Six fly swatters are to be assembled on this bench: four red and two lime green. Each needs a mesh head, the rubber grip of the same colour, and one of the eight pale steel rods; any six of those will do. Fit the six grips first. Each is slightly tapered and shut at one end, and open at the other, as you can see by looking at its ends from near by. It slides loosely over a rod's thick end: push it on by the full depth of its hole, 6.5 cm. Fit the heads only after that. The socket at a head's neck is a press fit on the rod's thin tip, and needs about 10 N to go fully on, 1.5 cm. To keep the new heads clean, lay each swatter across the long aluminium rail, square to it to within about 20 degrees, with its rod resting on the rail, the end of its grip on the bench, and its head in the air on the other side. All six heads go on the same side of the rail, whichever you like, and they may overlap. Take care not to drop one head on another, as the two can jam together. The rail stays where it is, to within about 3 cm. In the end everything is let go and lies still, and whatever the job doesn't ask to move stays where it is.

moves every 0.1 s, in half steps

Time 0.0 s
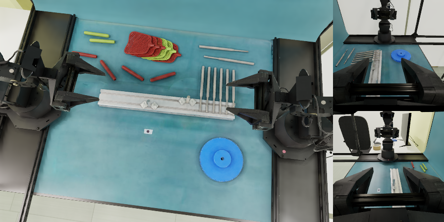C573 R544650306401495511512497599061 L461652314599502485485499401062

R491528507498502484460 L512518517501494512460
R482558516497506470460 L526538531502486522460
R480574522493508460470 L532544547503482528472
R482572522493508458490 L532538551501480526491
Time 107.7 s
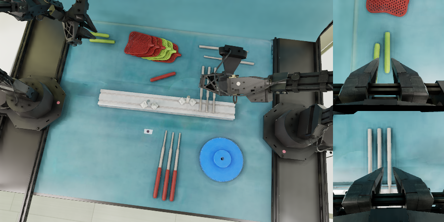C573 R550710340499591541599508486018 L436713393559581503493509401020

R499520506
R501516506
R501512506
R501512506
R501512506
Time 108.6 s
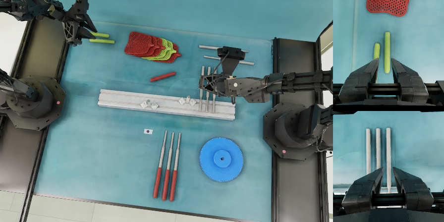C573 R550712340500591541599505487018 L436713393559581503493509401020

hold
hold
hold
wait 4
R500506500 L500512500496500502500
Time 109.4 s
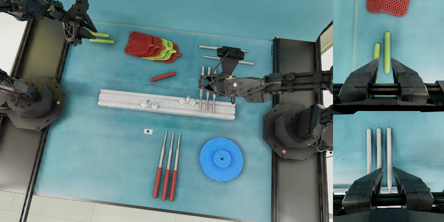C573 R550712341500591541599506487018 L436713393559581503492509401020

R500510498498500498500 L498524498492500503500
R500514498 L498530500490500503500
R500512498498500496500 L498528502492500503500
R500510498 L498520502494500503500
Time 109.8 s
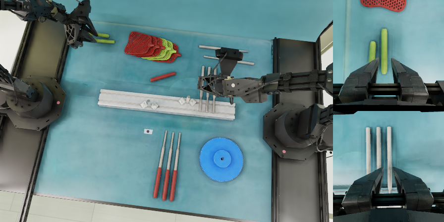C573 R549714340501591540599504487018 L436718392557582498492503400020

R502512500500500496500 L498512504
R502514500499500494500 L501512506496500500500
R500514498 L501512506
R502514498497502494500 L501512506496500500500
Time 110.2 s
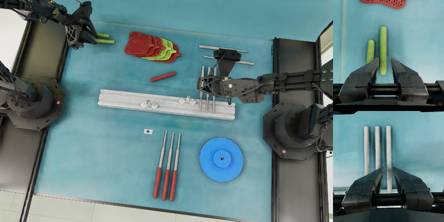C573 R550716341504592540599502487018 L436721392557582495492500400020

R502514498497500494500 L500512504
R502516498497500494500 L500512504496500502500
R504512498 L500508504
R502506498 L500502504
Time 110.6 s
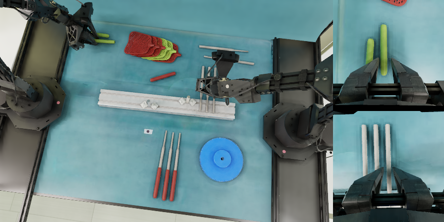C573 R550718340506592539599499486018 L435723392556583494492498400020

hold
hold
L502498504
L502498504
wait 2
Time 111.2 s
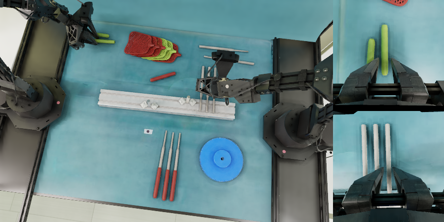C573 R550718340506592539599499486018 L436723393556583494492498400020

hold
hold
R500500500500500500482 L502500500500500500480
R502500500500500500482 L502500500500500500480
R500500500500500500493 L502500500500500500491
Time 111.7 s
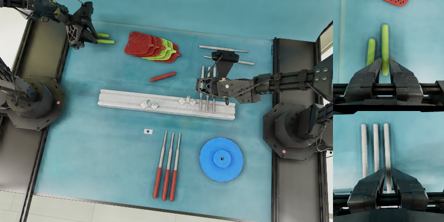C573 R550718340506592539599499486008 L436723393556583494493498400010

R502500500500500500493 L502500500500500500491
R500500500500500500493 L500500500500500498491
R500458500 L500452500
R500418500502498500493 L500404500
R496404498504484502493 L505370491504498500491
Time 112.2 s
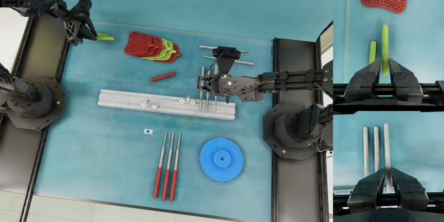C573 R550711340507592539599497489008 L436713393556582493494496400010

R493414493504470504493 L508364483506496499491
R488434485504468504493 L518396462
R486446481504472504493 L526428445504498500491
R486454480504474504493 L529448434
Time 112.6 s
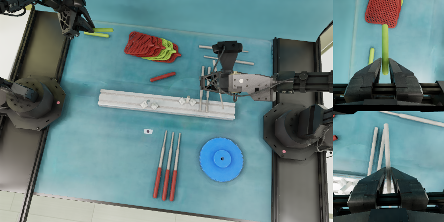C573 R549700338500591541600497507008 L440696387557582497498498400010

R488468485504482504493 L516472450
R488472479504482504493 L518486446500498502491
R485472476504478504493 L521494435
R482468470504474504493 L531494422500496500491
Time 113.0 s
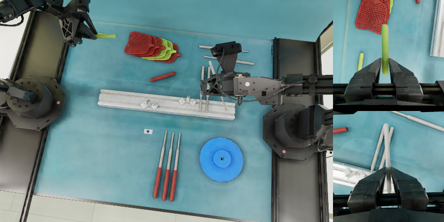C573 R547696335493590542598498519008 L444692377556583498500498400010

R487476477504482502493 L522498443
R487482473504482502493 L520498443
R484484468504476502493 L521498437500496502491
R480480464504472504493 L530496424502496502491
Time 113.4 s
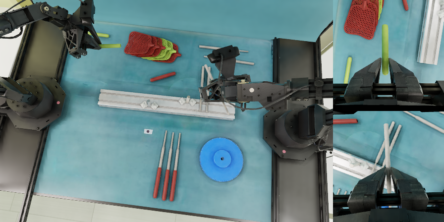C573 R545693330488590543595498531008 L448691366556583499503497400010

R487486473504480504493 L522500443
R487490471502480504493 L520500445502498500491
R486494467504478502493 L521500441
R486494461504474502493 L530498426502498500491
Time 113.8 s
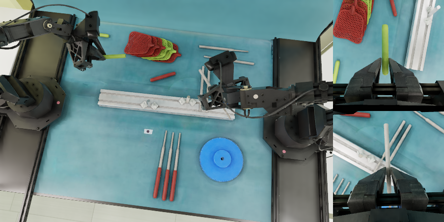C573 R542690325481589542590499543008 L453689355556583501506497400010

R490496469502480502493 L520502447
R491494471502480502493 L520500447502500502491
R488494469504478502493 L524498443502494502491
R486494461504474502493 L532496426
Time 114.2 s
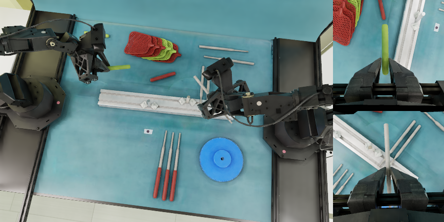C573 R540689319475588541584499554008 L457689344555584502509496401010

R488496469502480502493 L522498449506502499491
R490496469502480502493 L525494453506502499491
R488496467502478504493 L530490448506496497491
R485494459504472504493 L538488429
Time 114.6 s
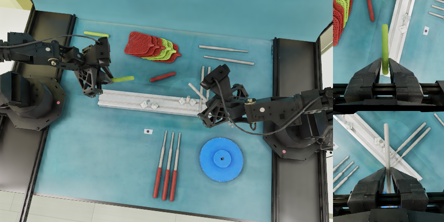C573 R537688314469587538576499565008 L461689333554584504512497401010

R491496471504480502493 L532490448506504497491
R490496469502480502493 L533488452506502497491
R488494465502478504493 L536488448506496497491
R485492459502474504493 L540488429
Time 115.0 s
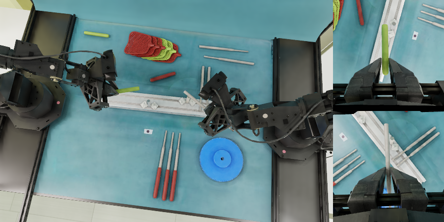C573 R535687308463586535567499574008 L466687323554584506515497401010

R488494469502480502493 L530490446506504499491
R488494469502480504493 L533490450506502499491
R484492466502478504493 L538488445504498498491
R481490460503474506493 L541488433504500498491
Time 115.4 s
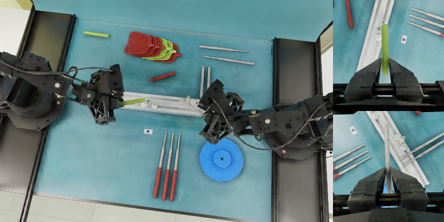C573 R533686303458585532557498582008 L470686312553584508517499401010

R484492470500480504493 L534488448
R483490474498484504493 L539490467504500498491
R479490478498486504493 L544492479
R477488478500488504493 L544492483
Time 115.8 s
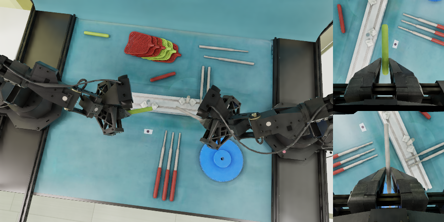C573 R531685299454585528549498587008 L476686306553584509518499402010

R478490480500490504493 L539492486
R480492482500490504493 L533492488504500498491
R482492484498492504493 L527492491
R484494486498494502493 L525492491
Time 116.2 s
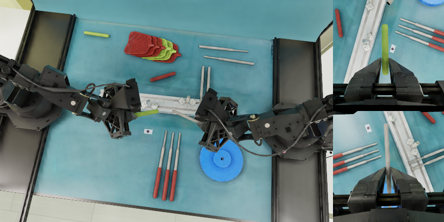C573 R529685297453584526545498589008 L481685304553584510519500402010

R486494485498494502493 L523492491
R488494487500494502493 L519494494
R489494491 L514494496
R489496491 L510492499
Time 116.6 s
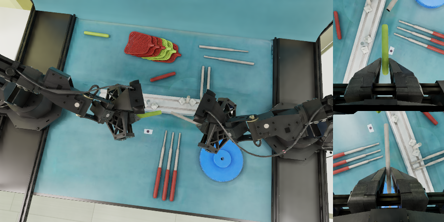C573 R528685296452584525543498590008 L483685303553584510519500402010

R489496493 L510492499
R489494493 L510494499
R489496493 L510494499
R489496493 L510494499
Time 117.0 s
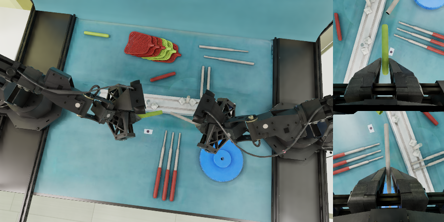C573 R527685296452584525543498590008 L483685303553584510518501402010

R489496493 L508496497
R489494493 L506496497
R489494493 L506496499
R489494493 L506498499
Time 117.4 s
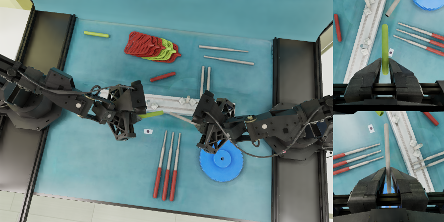C573 R527685296452584525543498590008 L484685303553584510518501402010

R489494493 L506498499
R491494495 L506498499
R496498496 L504498500
L504498500
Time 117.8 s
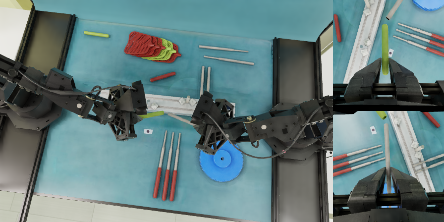C573 R526684295451584524542498591008 L485685303554584510518501402010

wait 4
R494498497494508503493
R487496495489516505493
R483496496487522508493
R483498494487524508493
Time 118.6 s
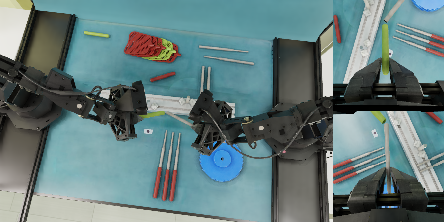C573 R523684294451584524551505586008 L485685303554584510518500402010

R488498497491514505493
R492500501
R494500505
R496500504
